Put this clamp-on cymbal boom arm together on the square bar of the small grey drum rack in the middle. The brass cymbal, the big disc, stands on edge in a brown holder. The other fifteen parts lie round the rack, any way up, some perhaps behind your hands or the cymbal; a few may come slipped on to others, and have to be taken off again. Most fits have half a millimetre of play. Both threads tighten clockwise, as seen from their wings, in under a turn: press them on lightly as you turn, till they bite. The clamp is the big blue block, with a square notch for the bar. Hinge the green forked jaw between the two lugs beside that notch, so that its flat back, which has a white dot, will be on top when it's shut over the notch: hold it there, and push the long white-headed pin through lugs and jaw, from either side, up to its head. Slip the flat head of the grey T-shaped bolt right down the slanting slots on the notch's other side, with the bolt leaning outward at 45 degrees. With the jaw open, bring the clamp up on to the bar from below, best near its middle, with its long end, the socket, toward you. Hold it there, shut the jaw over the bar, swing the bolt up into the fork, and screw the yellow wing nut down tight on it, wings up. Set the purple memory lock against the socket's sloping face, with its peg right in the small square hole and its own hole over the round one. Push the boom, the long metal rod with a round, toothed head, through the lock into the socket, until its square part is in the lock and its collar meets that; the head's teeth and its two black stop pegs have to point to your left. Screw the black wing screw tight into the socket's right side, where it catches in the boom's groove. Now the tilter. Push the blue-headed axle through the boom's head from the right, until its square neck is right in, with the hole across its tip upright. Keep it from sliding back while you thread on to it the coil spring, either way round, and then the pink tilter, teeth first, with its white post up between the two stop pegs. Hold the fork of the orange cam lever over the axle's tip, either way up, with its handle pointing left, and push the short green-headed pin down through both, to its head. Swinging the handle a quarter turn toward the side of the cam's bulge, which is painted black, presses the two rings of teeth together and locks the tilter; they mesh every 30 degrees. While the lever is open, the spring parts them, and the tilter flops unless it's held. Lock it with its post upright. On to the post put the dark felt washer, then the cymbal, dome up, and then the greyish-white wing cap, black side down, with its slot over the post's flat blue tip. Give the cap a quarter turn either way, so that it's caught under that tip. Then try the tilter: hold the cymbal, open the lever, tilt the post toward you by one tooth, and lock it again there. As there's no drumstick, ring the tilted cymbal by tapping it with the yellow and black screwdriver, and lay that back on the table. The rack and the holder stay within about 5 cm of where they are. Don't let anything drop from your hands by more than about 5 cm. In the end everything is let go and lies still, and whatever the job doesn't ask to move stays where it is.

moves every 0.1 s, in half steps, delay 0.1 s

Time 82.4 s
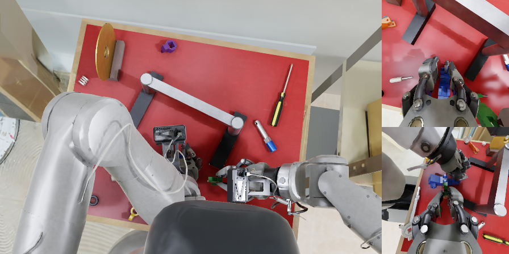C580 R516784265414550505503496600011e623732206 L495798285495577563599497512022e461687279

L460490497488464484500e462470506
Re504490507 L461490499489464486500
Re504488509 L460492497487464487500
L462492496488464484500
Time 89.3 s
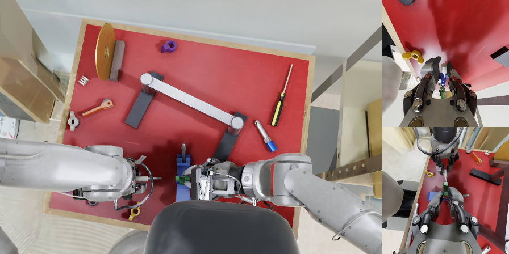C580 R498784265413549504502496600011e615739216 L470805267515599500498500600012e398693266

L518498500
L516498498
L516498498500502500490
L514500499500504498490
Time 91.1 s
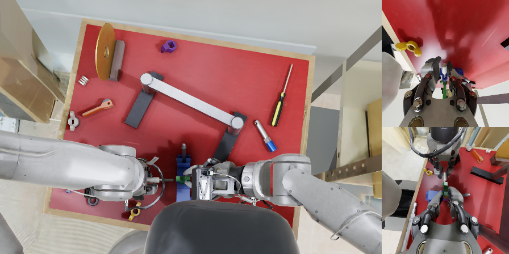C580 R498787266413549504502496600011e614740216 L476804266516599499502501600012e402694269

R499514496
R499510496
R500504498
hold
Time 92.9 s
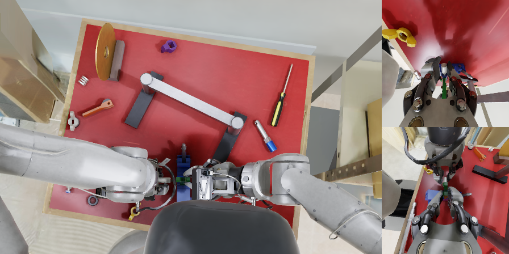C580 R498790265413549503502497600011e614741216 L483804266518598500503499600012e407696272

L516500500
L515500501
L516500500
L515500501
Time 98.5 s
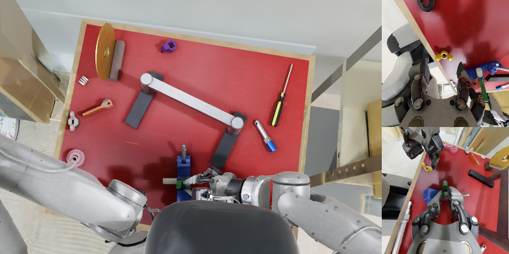C580 R498790263413548513501476597011e616740211 L469802247501600499549501587062e406695272

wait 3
R500500500500500500520 L496510499
R500500500500500500520 L496520499
R500500500500500500516 L498516498
L500514498
L502516500
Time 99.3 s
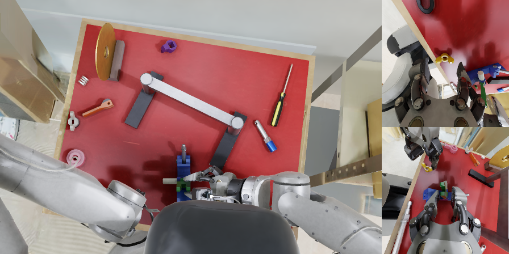C580 R498790263413548513501476597029e616740211 L468804247501600499549501587062e406697272

L500518500
L500516498
L500516498
L500516498
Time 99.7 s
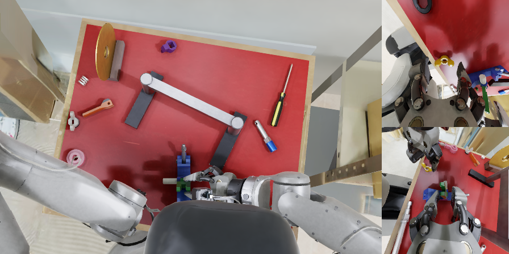C580 R498790263413548513501476597029e616740211 L468807247501600499549501587062e407698272

L500512500
L500506500
hold
hold
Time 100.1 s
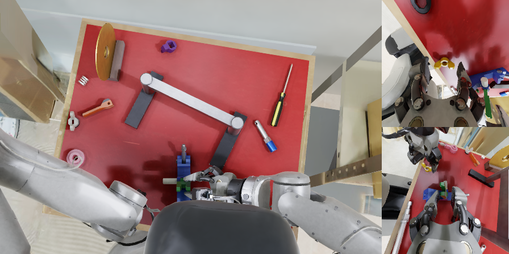C580 R498790263413548513501476597029e616740211 L468809247500600499549501587062e408699272

hold
L500502500500500500460
L500502500500500500460
L500500500500500500460
L500500500500500500460
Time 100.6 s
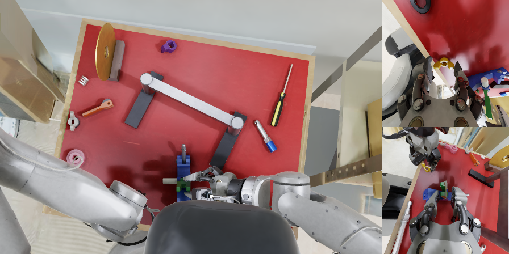C580 R498790263413548513501476597029e616740211 L468809247500600499549501587048e408699273

L500500500500500500460
L500500500500500500460
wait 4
R516490498500500500506 L501474504
R532482495500500500506 L502450508500502498490
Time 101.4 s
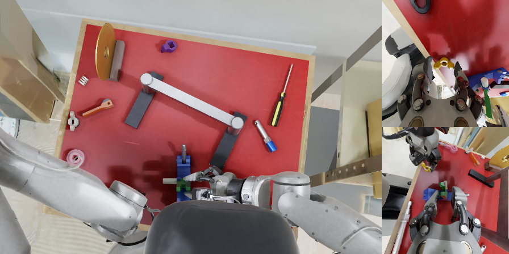C580 R498790262413548513501477597030e617740211 L468808247500600499549501587048e407698272

R539494489 L505444534500510492490
R536512486 L504452556502516489490
R533524480 L504456571503518487490
R521518485 L501470551502510491490
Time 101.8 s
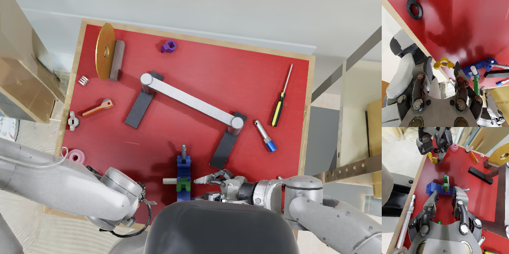C580 R505790260413548513501476597034e621736207 L469799253506600497557499582048e402690269

R520530481502500498500 L499472551502510491490
R521540477 L502466557500516490490
R526552470 L502460573503516487490e464482467
R518538480500500498500 L504470554504510491490e472492476
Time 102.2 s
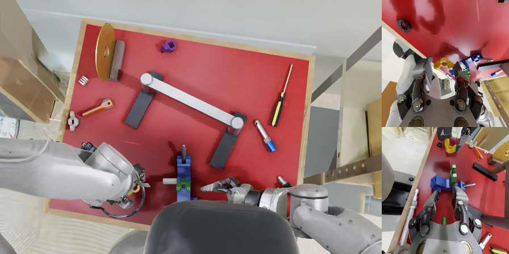C580 R508796256413548513501474597034e622735204 L469793263512599495566495575048e396684265

R507534484 L502470553502510491490
R499532488 L504464556499518488490
R497536484500498498500 L502458575503518485490
R495526489 L502470553502510491490
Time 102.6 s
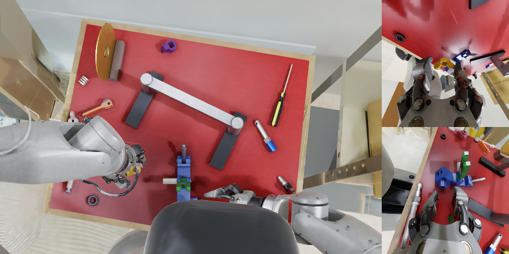C580 R510803253414549513500474597034e622735203 L470786273520598493574490566048e392682261

R497510495 L502470553502510491490e504476499
L505464558499518488490e509470502
L498460574502518489490
L499472549503512493490
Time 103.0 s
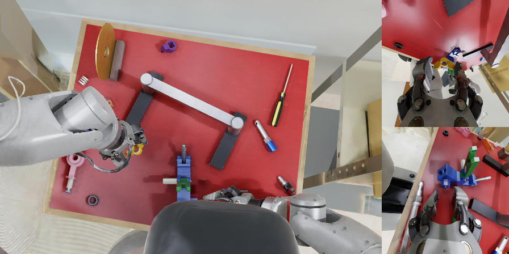C580 R510805252414550513499474597034e621736203 L471780284527596490580484558048e393678260

L501470549502512491490
L504464554500518490490e525466513
L502460571502518489490e533460519
L497472552503512493490
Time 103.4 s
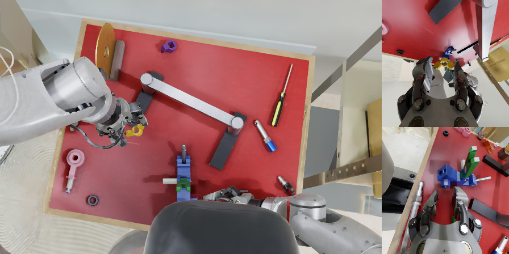C580 R510805252414549513499474597034e621736203 L472773294533593486585478548048e395674262

L497478542501508496490
L502478534499510494490
L502478536503510493490
L500484529501508496490
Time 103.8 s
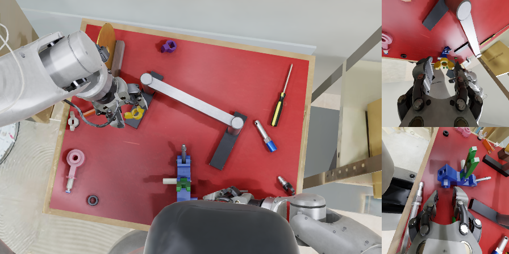C580 R510805252414549513499474597034e621736203 L472768302536592483587474541048e400671264

L499488523500506498490e518486508
L500490520502504498490e516486507
L500490516502502498490
L501490514500502498490
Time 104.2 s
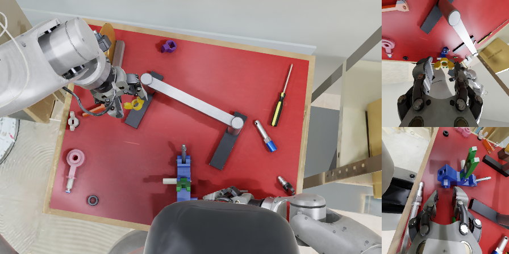C580 R510805252414549513499474597034e621736203 L472766306537591482588471538048e403669266

L501492514500504498490
L499492515502504498490
L498496511
L499498504
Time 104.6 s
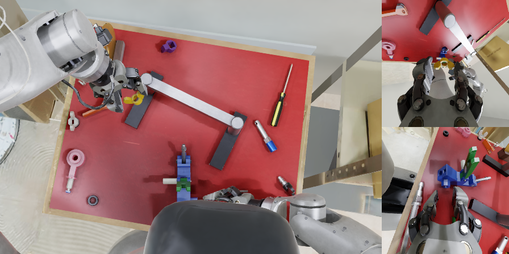C580 R510805252414549513499474597034e621736203 L472765308538590481588470536048e404669266

hold
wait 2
R490506502
R482510504
R486508501
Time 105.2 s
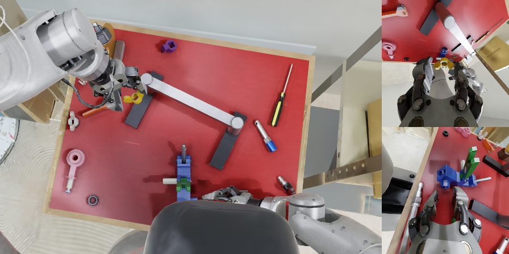C580 R508805252414549513500474597034e621737203 L472764309538590481588470536048e404669267

R488508501
R488510501
R486510501
R488510501
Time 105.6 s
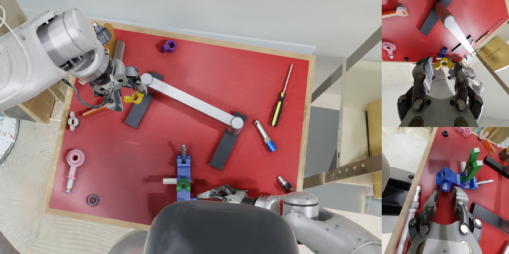C580 R506807253414549513500474597034e619739204 L472764309538590481588470535048e404669267

R488510501
R487510499
R489508498
R494504499
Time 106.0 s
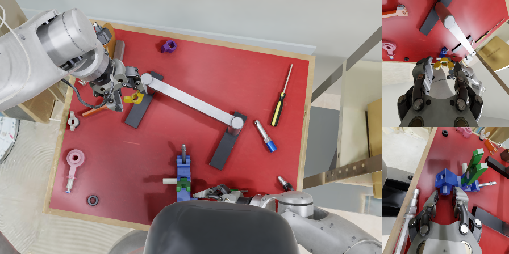C580 R503808253414549513500474597034e617741205 L472764309538590481588470535048e404669267

hold
hold
hold
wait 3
R500500500500500500465
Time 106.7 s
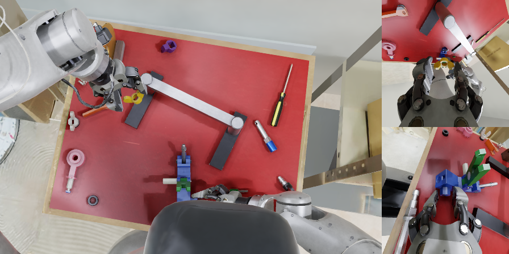C580 R503808253414549513499474597034e617742205 L472764309538590481588470535048e404669267

R500500500500500500465
R500500500500500500475
R500500500500500500475
R500500500500500500475
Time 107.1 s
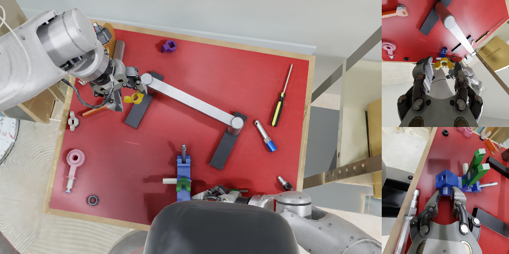C580 R503808253414549513499474597025e616742205 L472764309538590481588470535048e404669267

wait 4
R491490516500512500490
R483480535500522500490
R472480549500530502490
R464480557501534504490
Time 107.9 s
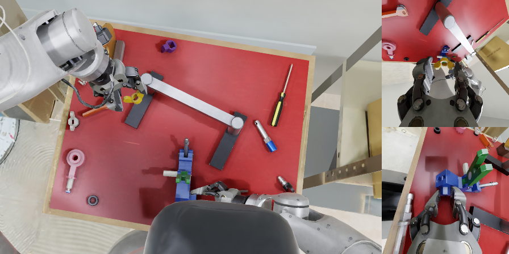C580 R502808258417551522510474596025e615743205 L472764309538590481588470535048e404669267

R462484558501536504490
R462482560501534504490
R476484565501528504490
R490486574501522504490
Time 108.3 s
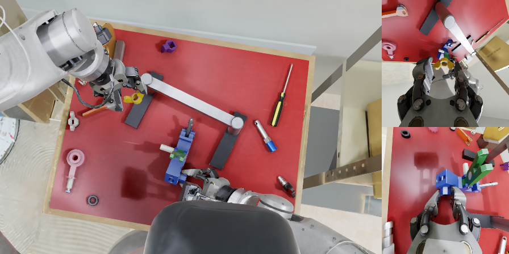C580 R496806270424550542533474591025e609749205 L472764309538590481588470535048e404669267

R499490570500518502490
R511488567502510502490
R520488561
R526490560
